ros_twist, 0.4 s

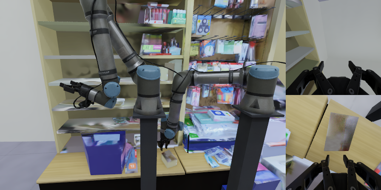R 418 120 80, 0 0 -100, -53 85 0, 52. L 137 779 740, 19 93 33, -98 19 3, 87. Camera -716 333 887, 97 -2 -25, -2 -100 0

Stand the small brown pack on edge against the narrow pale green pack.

right_twist: {linear: {x: 0.001, y: 0.001, z: -0.054}, angular: {x: 0.00, y: 0.00, z: 0.00}}
right_gripper: {position: 0.052}
left_twist: {linear: {x: 0.000, y: 0.000, z: 0.000}, angular: {x: 0.00, y: 0.00, z: 0.00}}
left_gripper: {position: 0.088}
